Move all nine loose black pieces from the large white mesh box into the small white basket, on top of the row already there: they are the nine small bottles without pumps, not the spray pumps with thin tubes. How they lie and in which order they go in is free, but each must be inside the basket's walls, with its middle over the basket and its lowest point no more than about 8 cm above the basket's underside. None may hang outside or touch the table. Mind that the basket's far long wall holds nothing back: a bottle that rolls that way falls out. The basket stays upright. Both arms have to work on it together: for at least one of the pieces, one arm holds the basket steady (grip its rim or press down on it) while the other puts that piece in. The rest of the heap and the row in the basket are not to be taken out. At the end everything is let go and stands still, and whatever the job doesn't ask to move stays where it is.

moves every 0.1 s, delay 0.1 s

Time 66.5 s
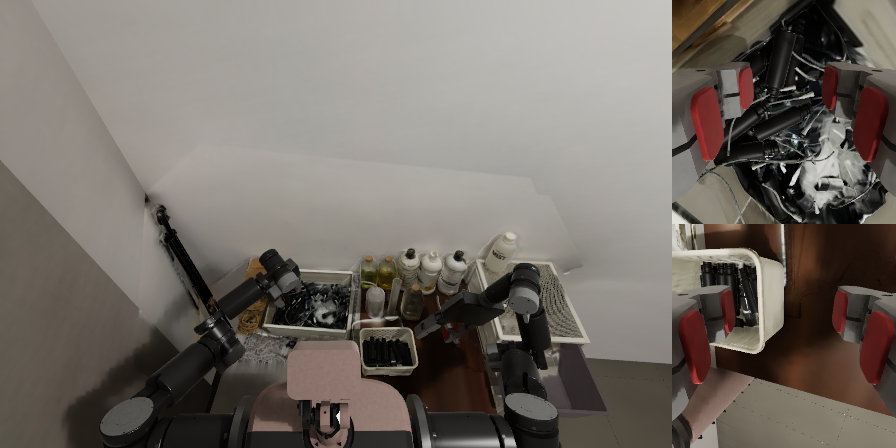C547 R575767372463593504593537500095e625720336 L444789424498596526575484565067e411704350

hold
hold
hold
hold
L500500500500500500505
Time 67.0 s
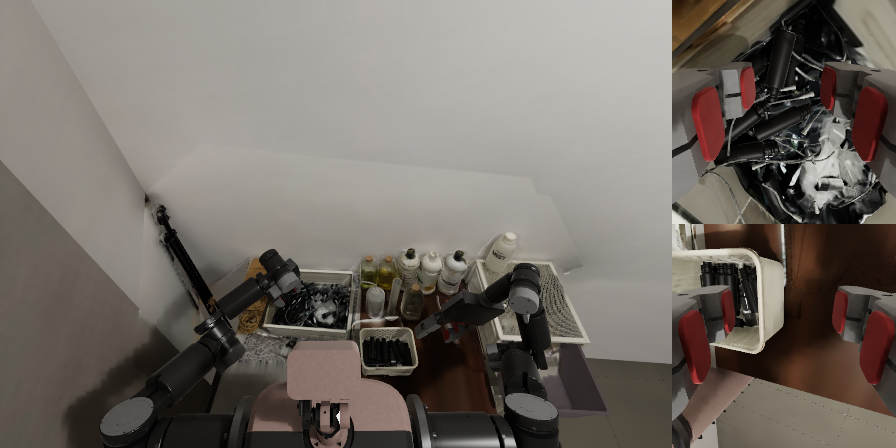C547 R575767372463593504593537500095e625720336 L444789424498596526575484565068e411704350

L500500500
hold
hold
hold
hold
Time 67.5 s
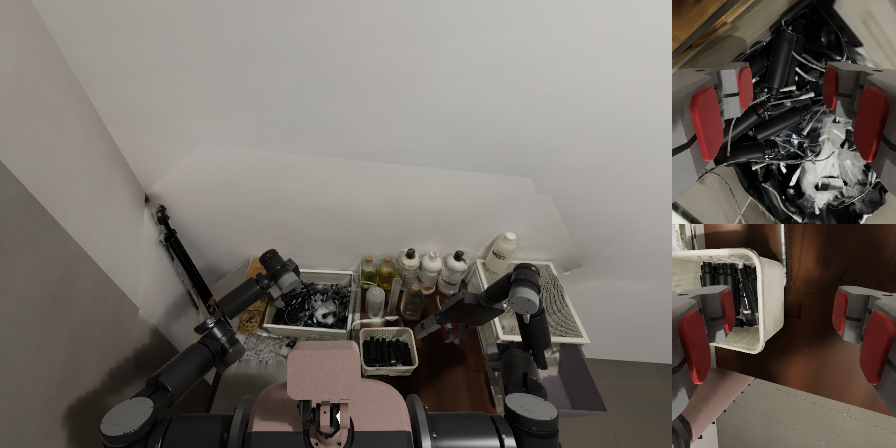C547 R575767372463593504593537500095e625720336 L444789424498596526575484565069e411704350

hold
L500500500500500500505
hold
hold
hold
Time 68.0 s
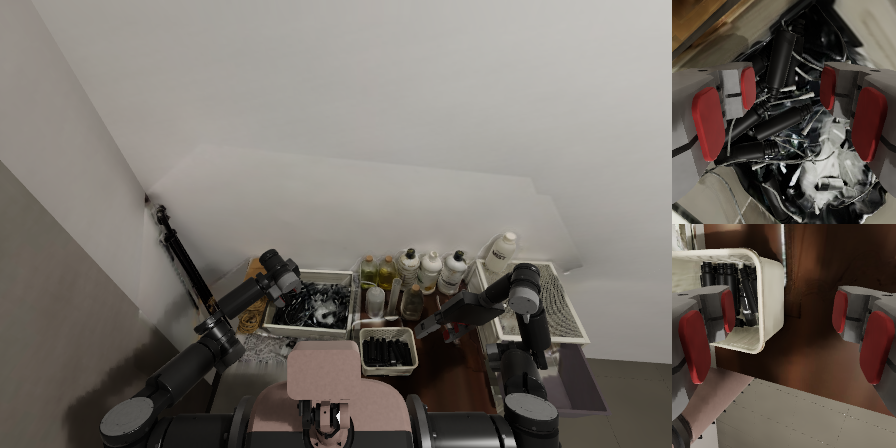C547 R575767372463593504593537500095e625720336 L444789424498596526575484565068e411704350

hold
hold
hold
hold
hold
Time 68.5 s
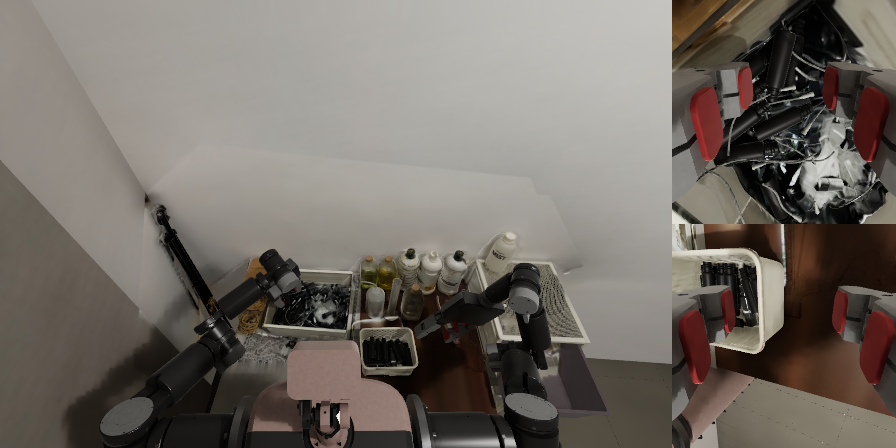C547 R575767372463593504593537500095e625720336 L444789424498596526575484565070e411704350

hold
hold
hold
hold
hold
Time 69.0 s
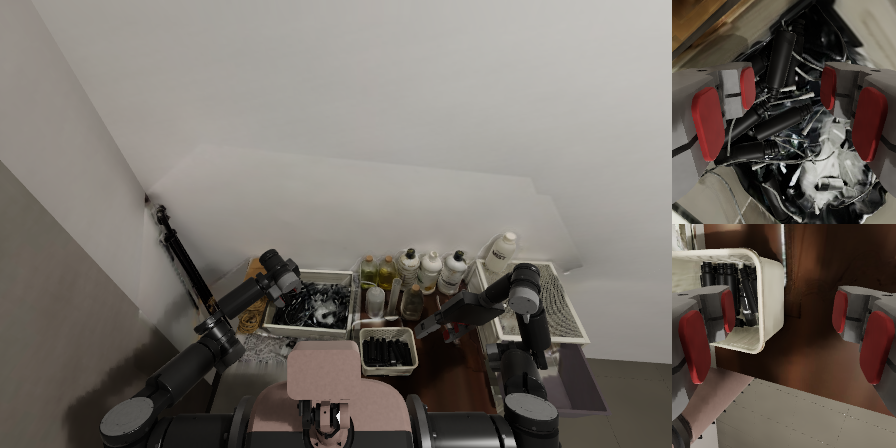C547 R575767372463593504593537500095e625720336 L444789424498596526575484565067e411704350

hold
hold
hold
L500500500500500500505
hold
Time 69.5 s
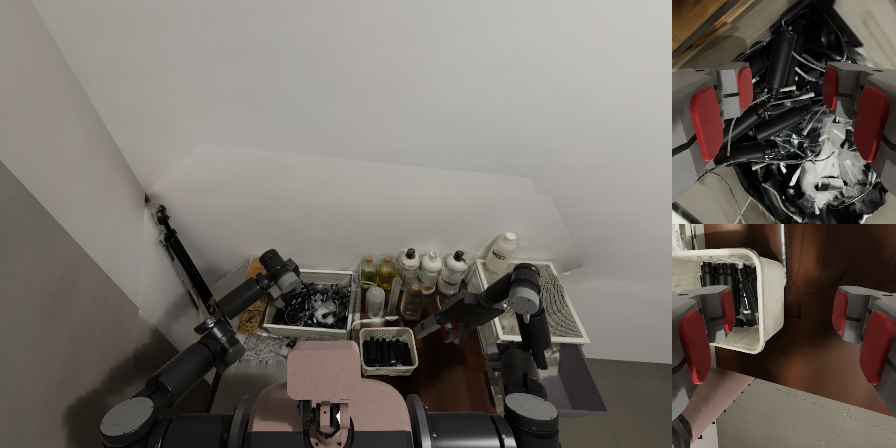C547 R575767372463593504593537500095e625720336 L444789424498596526575484565070e411704350

hold
hold
hold
hold
hold
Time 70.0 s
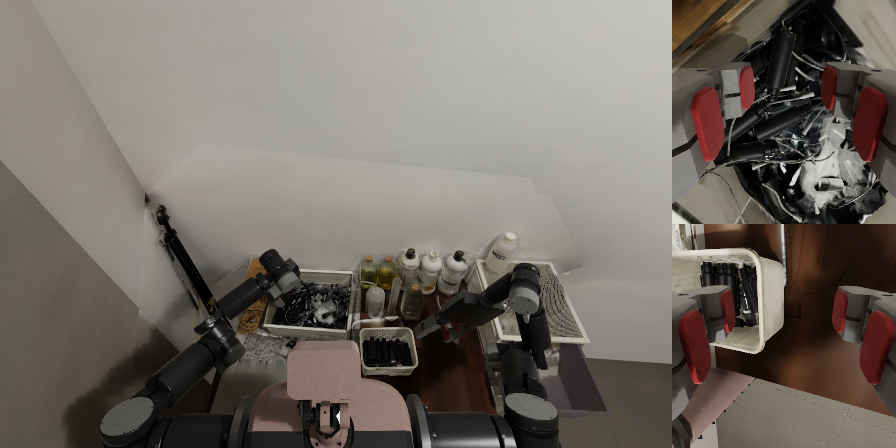C547 R575767372463593504593537500095e625720336 L444789424498596526575484565066e411704350

L500500501500500500505
hold
hold
hold
hold
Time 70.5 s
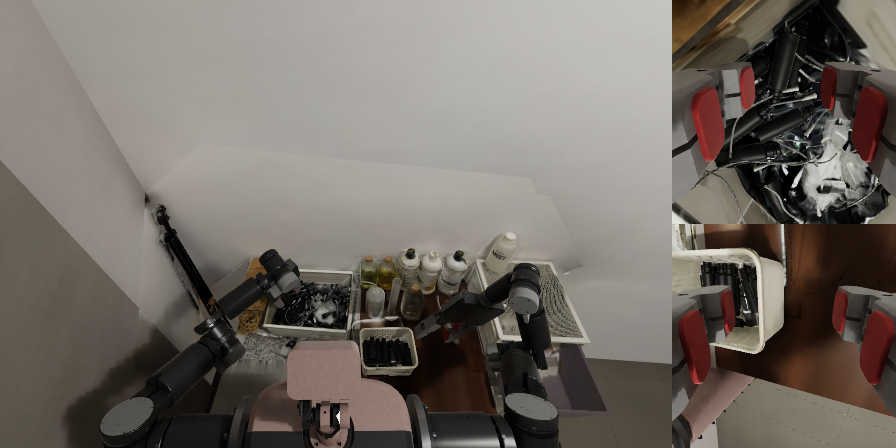C547 R575767372463593504593537500095e625720336 L443790424498597526574484565068e411704350

hold
hold
L500500500500500500506
hold
hold
